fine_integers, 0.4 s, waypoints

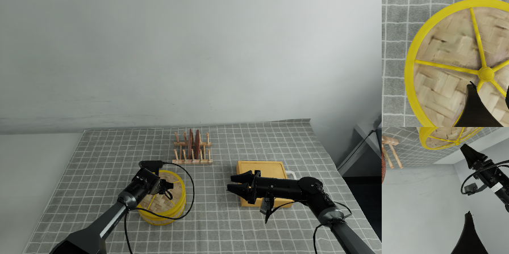R 295 -95 280, 31 90 -31, -85 41 33, 43. L 358 186 145, 37 4 -93, 0 -100 -5, 32. Camera -41 29 890, 70 1 -71, -1 -100 -3
29511,-9490,27950,-8721,18443,10504,4314,35783,18582,14466,-30393,61,-5870,3225

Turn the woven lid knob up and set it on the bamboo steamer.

29506,-9488,27928,-8713,18451,10512,4390,36133,18410,15401,-30401,30,-6292,3360
